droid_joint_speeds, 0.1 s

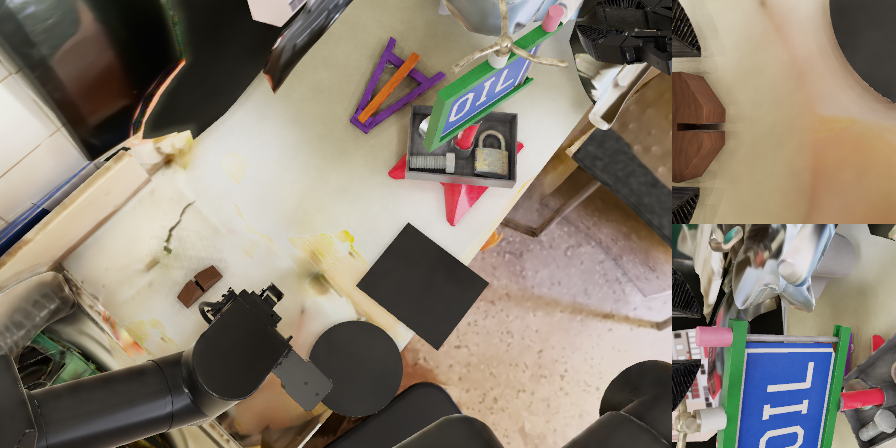R joints -124 -125 87 -128 102 -67 -22, 356 -504 358, 79 16 -59, -22 98 -2, 29. L joints -92 18 -128 -114 -21 30 -60, 376 21 13, 27 5 -96, -21 98 -1, 88. Camera 146 6 1040, 25 -18 -95, -57 -82 0

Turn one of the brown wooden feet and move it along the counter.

[0.00, 0.00, 0.00, 0.00, 0.00, 0.00, 0.00, 0.69, 0.08, -0.41, -0.45, -0.27, -0.68, 1.10, -0.29, 0.16]
